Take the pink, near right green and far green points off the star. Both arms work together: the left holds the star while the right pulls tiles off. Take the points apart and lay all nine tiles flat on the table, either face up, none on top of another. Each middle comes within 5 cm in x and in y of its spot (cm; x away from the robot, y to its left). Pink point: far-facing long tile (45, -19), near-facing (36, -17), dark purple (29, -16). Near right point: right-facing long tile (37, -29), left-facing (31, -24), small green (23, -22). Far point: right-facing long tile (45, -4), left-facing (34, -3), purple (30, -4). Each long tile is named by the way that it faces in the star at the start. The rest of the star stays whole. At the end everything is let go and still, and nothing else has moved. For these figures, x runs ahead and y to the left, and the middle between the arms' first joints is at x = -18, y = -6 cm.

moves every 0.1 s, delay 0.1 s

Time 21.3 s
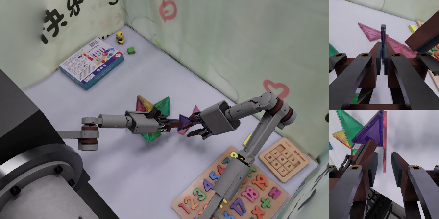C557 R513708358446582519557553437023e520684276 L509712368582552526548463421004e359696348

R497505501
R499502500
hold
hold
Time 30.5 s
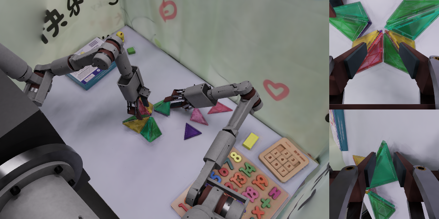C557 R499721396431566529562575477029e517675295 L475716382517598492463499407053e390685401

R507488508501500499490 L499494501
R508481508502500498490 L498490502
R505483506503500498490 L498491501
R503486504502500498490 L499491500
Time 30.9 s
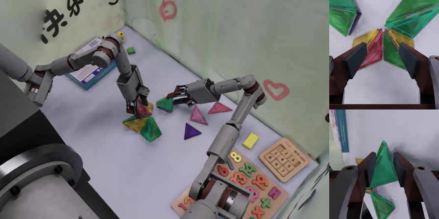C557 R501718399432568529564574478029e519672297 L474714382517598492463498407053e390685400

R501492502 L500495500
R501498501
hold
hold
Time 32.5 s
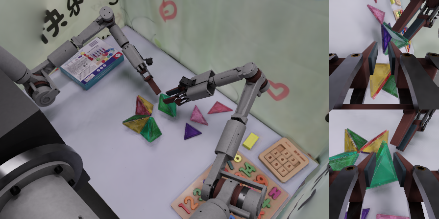C557 R497706391428567519523498597029e526670296 L490711400556545430494418443017e382688398

R496496497520479495490 L498502500
R498498498512487497490
R499499498506494499490
hold
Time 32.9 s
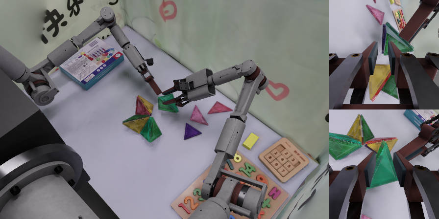C557 R495705390428567516493470595029e526669297 L490711400556545430494418443017e381688399

hold
hold
hold
L503502497500500498500
L506504494501501496500
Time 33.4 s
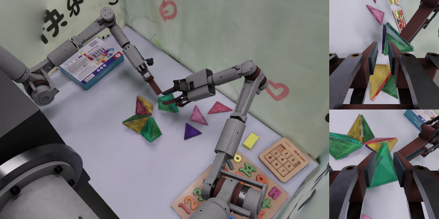C557 R495705389428567516493470595029e526670296 L490711401556544430494418443017e381688399

L510507488501502495500
L514509483500503494500
L513509484500502496500
L511507487e498501501
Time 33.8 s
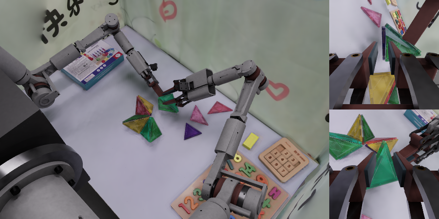C557 R495705389428567516493470595029e526670296 L495714396558541429486420442017e382688397

L506504491e495501505
L502504495
L501502498
hold
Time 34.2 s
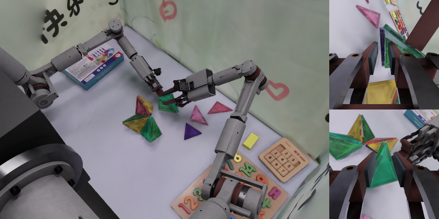C557 R495705389428567516493470595029e527670296 L498715392558540429485420442017e382688397

hold
hold
L500500500500500499483
L500500500499500499483
L500500501499501500492
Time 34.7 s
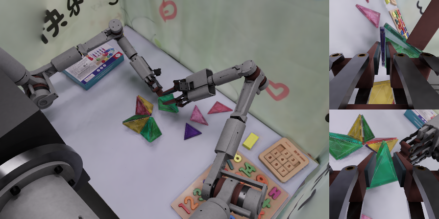C557 R495705389428567516493470595029e526670296 L498715392558540429485420442006e382688397

hold
R500499500502502499490 Le494500507
R500499500504505499490 Le493500508
R501500499506508499490
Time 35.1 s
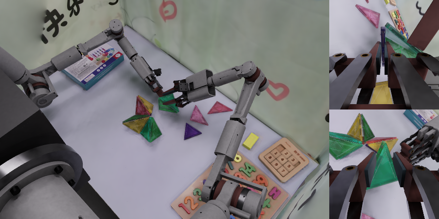C557 R495705389429568519495468595029e526672294 L498715392558539429484419443004e381688398

R502500498508511499490
R503500496506510499490
R504497495505507499490
R508493493503504500490
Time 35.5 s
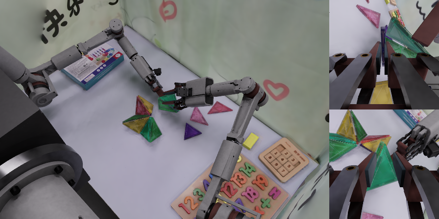C557 R496703389433565536507458591028e523679284 L498715392558539428484419443004e381688399

R513488492
R512489493 Le495500505
R510491495 Le494500506
R506496497
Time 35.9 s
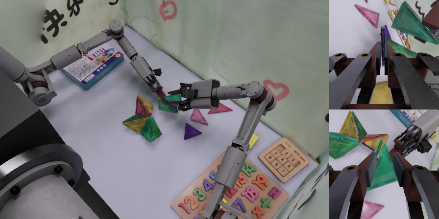C557 R500699386434565539510457590028e525681280 L498715392557539428484419443004e380688400

R502499500
hold
hold
R503502508499503496490
R505504516497506492490
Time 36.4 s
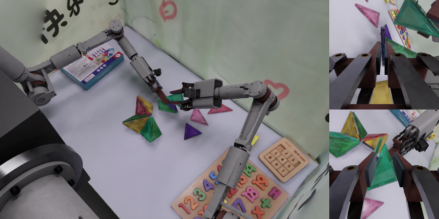C557 R502699386436566539510457590028e526680281 L498716392557539428484419443004e380688400

R510508532495511485490
R514512546493515479490
R514517550493517477490
R514521553494518476490
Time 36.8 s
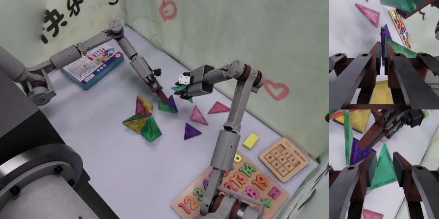C557 R508704402463583543518462590028e525675290 L498716392557539428484419443004e380688401

R510524544495514480490
R507525534496511484490
R503523519498506491490
R498520508499502497490
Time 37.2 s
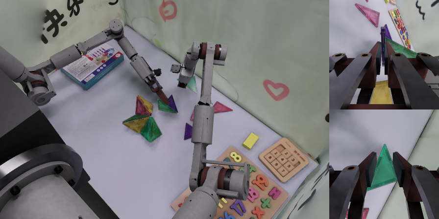C557 R512715419496591541527461588028e519669302 L498716392557539428484419443004e380688401

R500513502
R500507499
R499502500
hold
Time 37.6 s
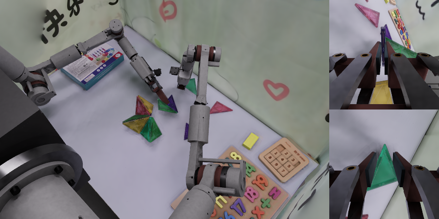C557 R513720420499592540528462588027e517669303 L498716392557539428484419443004e380688401

hold
hold
R500498500500500500514
R500496500500500500512
R498484493499498503509
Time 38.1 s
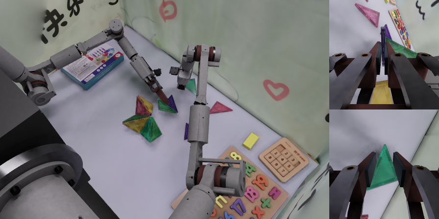C557 R513720420499592540527462588032e518669303 L498716392557539428484419443004e380688401

R496473486498497506500
R493466472495495513500
R489463457491493520500
R488465450489493523500
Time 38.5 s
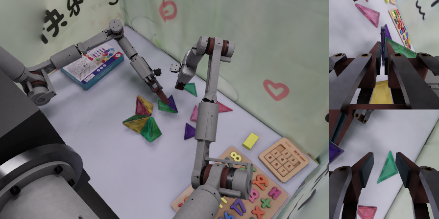C557 R508708409481593532526473593037e521667303 L498716392557539428484419443004e380688401

R486469447489492525500
R486481455491492522500
R486492465493494517500
R489501481496497509500e491507498
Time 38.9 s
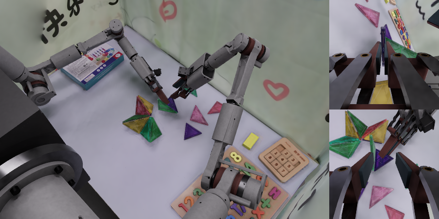C557 R502696389448584515520495598037e526666301 L498716392557539428484419443004e380688401

R493507495499499503500e489506500
R495504499
hold
hold
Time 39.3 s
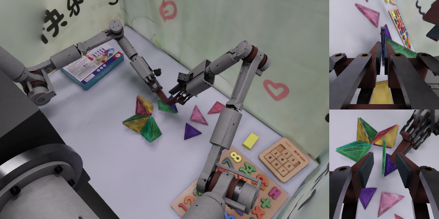C557 R500698385443581511518499598037e524668300 L498716392557539428484419443004e380688401

hold
hold
R497503501499500499485
R494506501498500498485
R490511501498500498490
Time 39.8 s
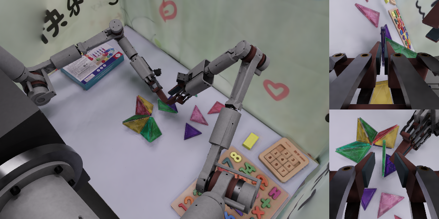C557 R499699385444582511518500598028e523668300 L498716392557539428484419443004e380688401

R487516502498500497500
R487516501
R489514501
R494510501
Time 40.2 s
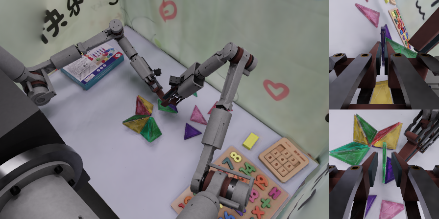C557 R494705386446584509518501598023e520669301 L498716392557539428484419443004e380688401

R497505500
R499502500
hold
hold
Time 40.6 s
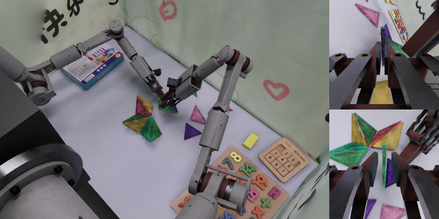C557 R493707386446584509518502598023e519670300 L498716392557539428484419443004e380688401

hold
R499500500499500500478
R500500499499500500478
R500500499500500500489
hold
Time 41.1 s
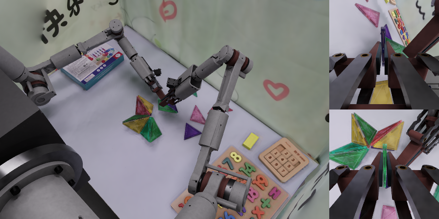C557 R493707386446584508519503598005e518670300 L498716392557539428484419443004e380688401

R500500499501500500500
R500500498503500499500
R499500496509500498496
R499501494513500498496
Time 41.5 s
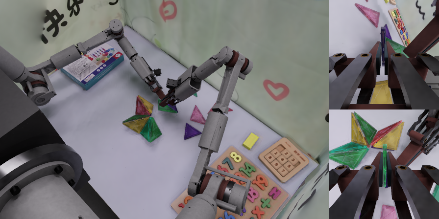C557 R493707386447584512519498598005e518672298 L498716392557539428484419443004e380688401

R499503489512501498497
R499500488511501498497
R501499486505506500497 L500498500500498503497
R504498484499511502497 L499497500500496507497
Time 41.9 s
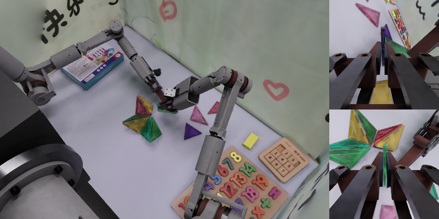C557 R492707382450582527520481596005e516681286 L498716392557540428486419443004e380688401

R509498492493523506497 L499493500500491519497e498500503
R514499500489534509497 L498489500500485530497e505497505
R515499505489540511497 L498494500501485528497
R516500509488544513497 L499501501501485524497
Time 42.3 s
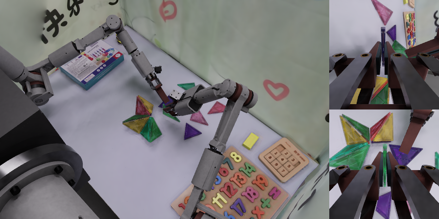C557 R498706380455582537558495581005e510686280 L497713393553558438524420445004e380688401

R516500510489544516497 L501507499501491514497
R516500510490544517497 L501512498501497505497
R515501509491544519497 L500510500
R515501510493543520497 L500506500e496500506
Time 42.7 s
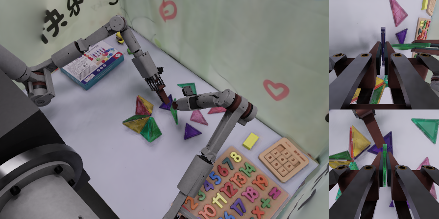C557 R505707385466580550594525524005e498689280 L497716393548569445544427448004e384687401

R517502510495543522497 L500503500e495499507
R516502510496543523497e473503495
R515503509497542525497e477502494
R517504509498540525497
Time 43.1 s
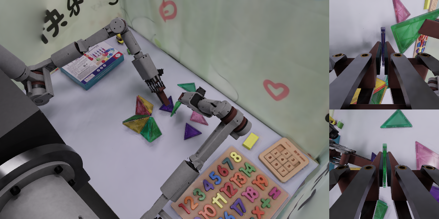C557 R512708390478575562574555461005e483689280 L497718392548568445545427448004e383687402

R517504508499538525497
R514502508501536525497e475498498
R510502506501526518497e491503492
R507503503501515510497
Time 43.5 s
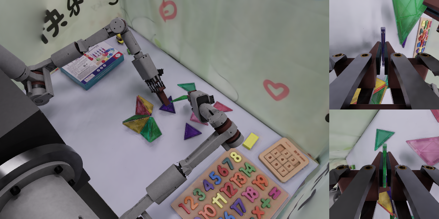C557 R519709394488569571519572433005e472688280 L497718392548568445545427448004e382687402

R503501501501508505497 Le497499505
Re503502496 Le497499505
Re507503496
R502500498
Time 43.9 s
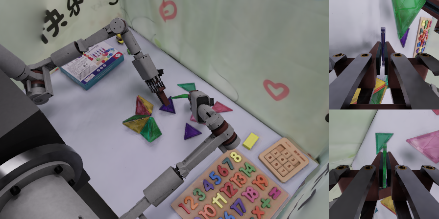C557 R519710395491568573508573432005e471689279 L497718392547568445545427448004e382687403

R502500499
hold
hold
hold
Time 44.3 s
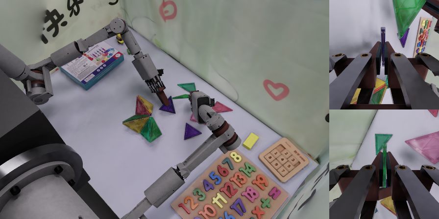C557 R520710395491568573508573432005e471689278 L497718392547568445545427448004e382687403

L500500500500500500540
L500500500500500500540
L500500500500500500540
L500500500500500500523
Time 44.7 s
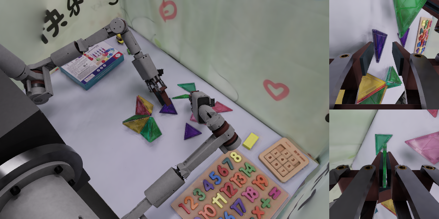C557 R520710395491568573507573432005e471689278 L497718392547568445545427448038e382687403

L500500499500500500509
hold
hold
hold
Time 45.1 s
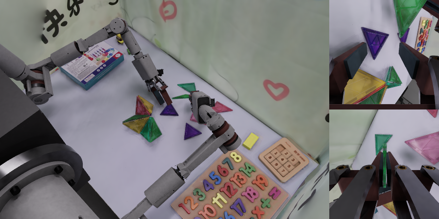C557 R520710395491568573507573432005e472689278 L497718392547569445545427448053e382687403

hold
L497499503
L496498505
Re520507489 L493489507501501500500
Re526509485 L491479509
R499502501 L487473503511509498500
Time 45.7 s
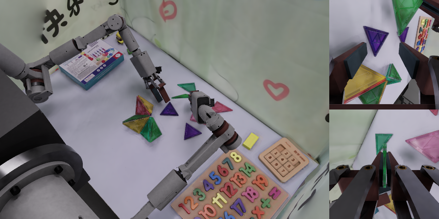C557 R520710394492568573507573432005e474690276 L494714394547569445544427447053e382686405

R493501506 L483470495521516497500
R481502516e513503495 L478474488530526498500
R472504525e514503497 L474481482537534499500
R471510525 L474487481536537502500
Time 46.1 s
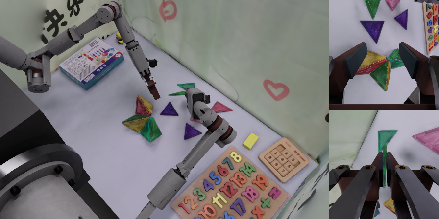C557 R515710400492568573507573432005e476691275 L486703391534585460521452415053e385680414

R472514524 L473491479534540505500
R481516515e514504494 L480499483526533506500
R490517505e524507487 L486506487519526506500e525494486
R498514499 L493509494511514504500e512508477
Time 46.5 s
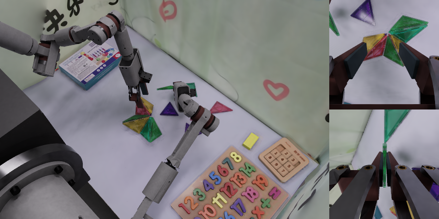C557 R506715408492568573508574433005e476691276 L475701385513599491472495404053e397670421

R499510498 L499510493502504501500
R499506498 L499506498
R498504498e515503493 Le500504494
R498503498e516503494 Le501503494
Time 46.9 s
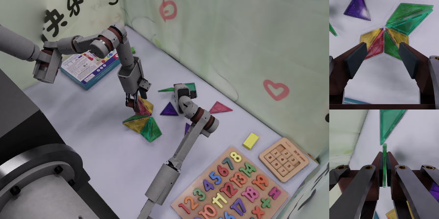C557 R506717409492568573508573432005e479692274 L474705383510599496464500407053e400672416

R500504497
R499504498
R499504498
R500502498
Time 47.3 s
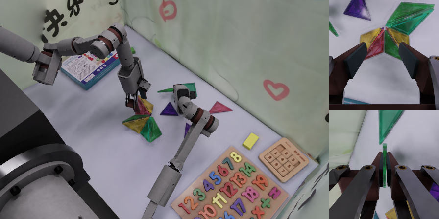C557 R506718408492568573508573432005e481692273 L474705383510599496464500407053e399673415

hold
hold
hold
hold
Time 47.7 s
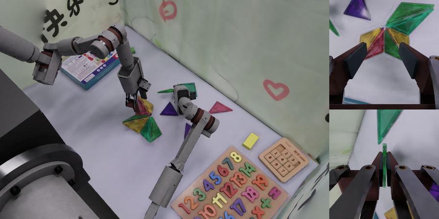C557 R506718408492568573508573432005e482692273 L474705383510599496464500407053e399673415

R500500500500500500540
R499500500500500500540
R500500500500500500533
R500501500500500500514
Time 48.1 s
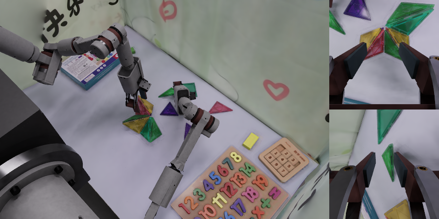C557 R506718408492568573507573432036e482692273 L474705383510599496464500407053e399673415

hold
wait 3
R500499498
R501499496
R501493492e512502494
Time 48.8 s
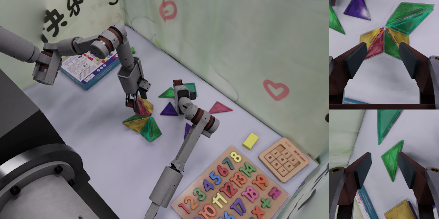C557 R506718408492568573507573432044e483693272 L474705383510599496464500407053e399673415

R501487488e514503492
R499480482497494500500
R496473477495489501500
R492474467494479501500
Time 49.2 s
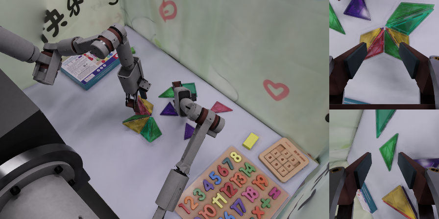C557 R505712400486571569511570430044e489693271 L474705383510599496464500407053e399673415

R486479456491469502500
R487486451491465504500
R485490448492462506500
R484498447494462508500
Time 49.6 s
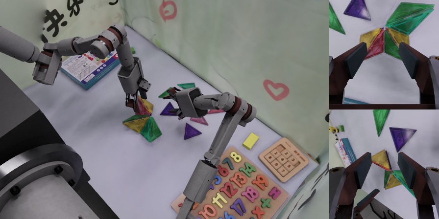C557 R497704380453576545541564435044e506689276 L474705383510599496464500407053e399673415

R484503450496464510500
R485509462497474509500
R487514473498482506500
R490513485499490503500
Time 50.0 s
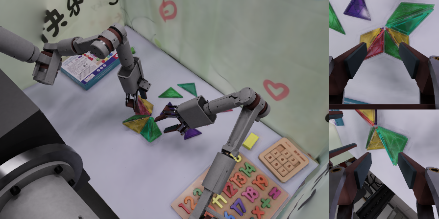C557 R490706361430570512560567456044e516685278 L474705383510599496464500407053e399673415

R495510495e493503499
R498504499e494502501
hold
hold
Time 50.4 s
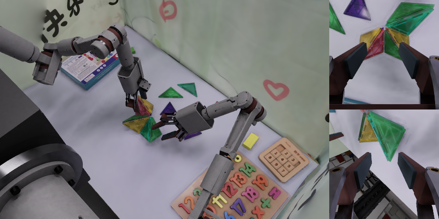C557 R489709357428569507561568459044e515686278 L474705383510599496464500407053e399673415

hold
R498504500499499501491 L501504500
R497507500499499501491 L501507499
R495512499499498500493 L502514498500499500500e495513484
R492516499 L503519498499498500500e492517479
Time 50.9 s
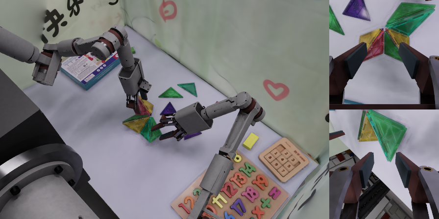C557 R488711357427568506561568459036e514686278 L474707383510599497464500407053e399674414

R492515499 L501519495
R494513498499499500500 L501517497
R496509498 L501512499
R497506499 L500508500e496510484
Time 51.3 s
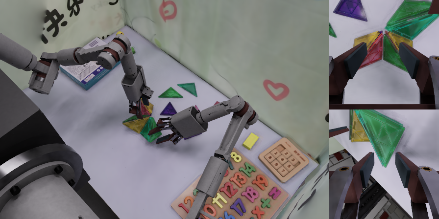C557 R485717357427569504562568460036e513687277 L476714381511599495466499406053e396678408

R498504500 L500505500e497510481
R498502500 L499504498
hold
hold
